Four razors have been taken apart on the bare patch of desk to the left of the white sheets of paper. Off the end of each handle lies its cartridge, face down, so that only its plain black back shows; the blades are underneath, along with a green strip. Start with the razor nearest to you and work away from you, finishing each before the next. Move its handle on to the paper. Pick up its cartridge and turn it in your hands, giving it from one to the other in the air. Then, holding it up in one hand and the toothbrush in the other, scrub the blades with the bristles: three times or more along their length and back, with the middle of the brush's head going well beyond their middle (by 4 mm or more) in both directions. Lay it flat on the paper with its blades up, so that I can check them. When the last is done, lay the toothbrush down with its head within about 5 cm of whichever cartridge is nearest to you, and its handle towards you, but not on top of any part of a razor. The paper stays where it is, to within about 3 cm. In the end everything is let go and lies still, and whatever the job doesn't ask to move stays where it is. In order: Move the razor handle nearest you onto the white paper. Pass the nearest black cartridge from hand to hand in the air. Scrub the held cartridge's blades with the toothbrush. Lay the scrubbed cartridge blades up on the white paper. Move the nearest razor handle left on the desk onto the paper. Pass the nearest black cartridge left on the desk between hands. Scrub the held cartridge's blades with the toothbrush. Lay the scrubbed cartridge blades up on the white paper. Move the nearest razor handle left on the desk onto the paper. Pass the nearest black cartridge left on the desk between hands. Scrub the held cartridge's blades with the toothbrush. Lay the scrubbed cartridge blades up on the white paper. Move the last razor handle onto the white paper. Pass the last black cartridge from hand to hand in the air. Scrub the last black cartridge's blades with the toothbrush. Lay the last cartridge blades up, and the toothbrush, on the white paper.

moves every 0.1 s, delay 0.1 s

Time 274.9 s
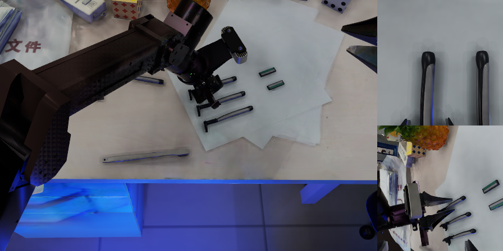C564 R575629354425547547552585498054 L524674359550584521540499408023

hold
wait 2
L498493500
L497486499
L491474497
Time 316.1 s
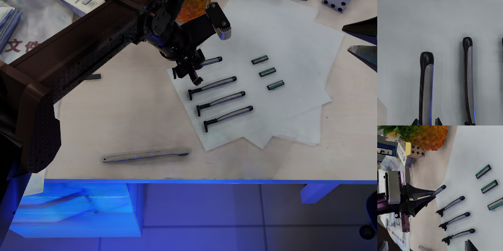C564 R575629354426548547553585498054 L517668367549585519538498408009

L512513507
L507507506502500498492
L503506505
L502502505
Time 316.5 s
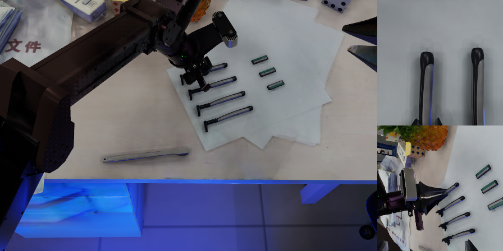C564 R575629354426548547553585498054 L520674368549585520540498408009

L502502504
L501501503
L501501503
L500501502501499500516
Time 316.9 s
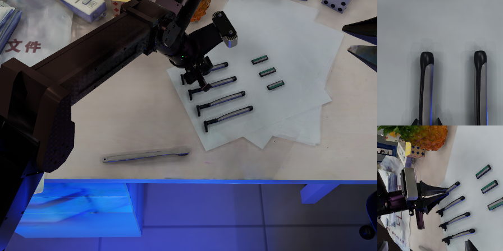C564 R575629354426548547553585498054 L520674368550584520540499408009

L500501502501499500516
L500500503501499500511
L500500502
hold
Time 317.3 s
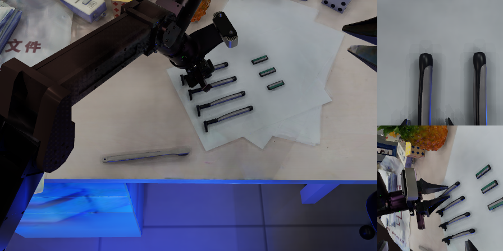C564 R575629354426548547553585498054 L521674368550584520540499408023

hold
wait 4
L498492499
L496483498
L487472496500501500500
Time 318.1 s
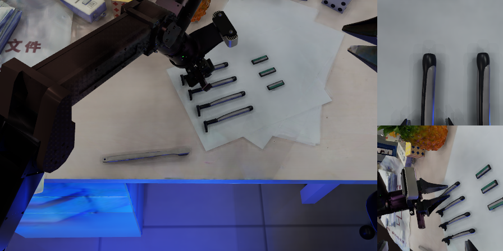C564 R575629354426548547553585498054 L521674369549584521540499409023

L479461496501502500500
L463470495500505501500
L448486494499507502500
L439497492498509503500
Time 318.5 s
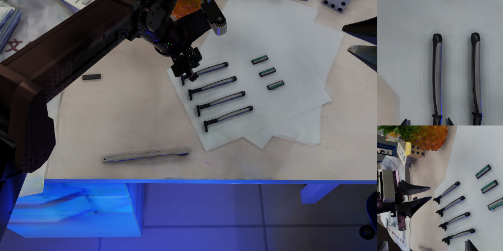C564 R575629354426548547553585498054 L510665367548586520538500408023

L440497493499510503500
L442494492500511502500
L443495490499511502500
L443495490499510502500
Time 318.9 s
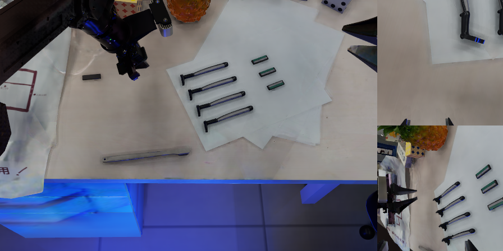C564 R575629354426548547553585498054 L485665366544588514531500405023

L443496490499510502500
L446497490499510502500
L448498490499510502500
L467499492499508501505
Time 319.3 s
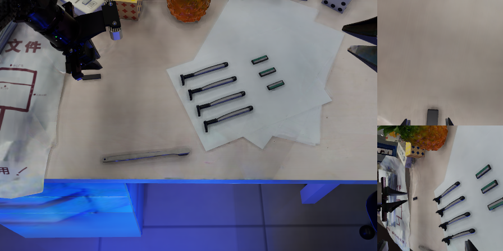C564 R575629354426548547553585498054 L462665365541591509522500402023

L484500493499506499505
L499498495500504498500
L502498496499502498500
L503498496
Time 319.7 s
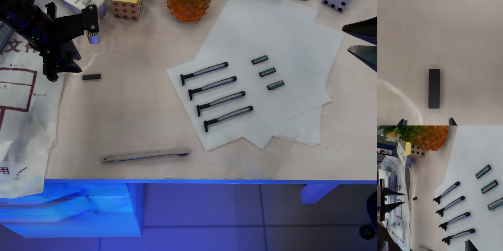C564 R575629354426548547553585498054 L455666363540591507517500401028

L502497496
L502498497
L503498497
L502498498
L501498499
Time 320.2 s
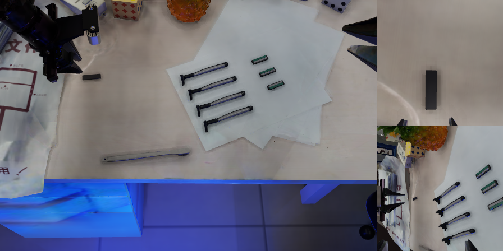C564 R575629354426548547553585498054 L456665363541591506516499401028

hold
hold
hold
L506508501
L511517502
